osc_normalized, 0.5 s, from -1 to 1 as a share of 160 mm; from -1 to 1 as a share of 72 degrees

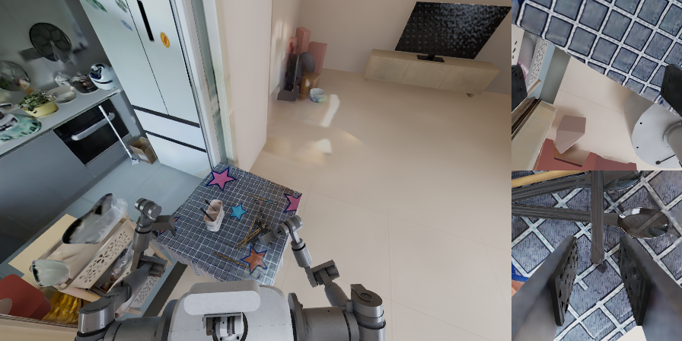R 470 -167 76, 31 15 -94, 44 -90 0, 27. L 478 435 160, 0 0 -100, -1 -100 0, 94. Camera -47 -66 1257, 67 -3 -74, -5 -100 -1

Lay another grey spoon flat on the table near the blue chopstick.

[0.083, 0.045, -0.254, 0.000, 0.000, 0.000, 0.42, 0.000, 0.000, 0.000, 0.000, 0.000, 0.000, -1.00]
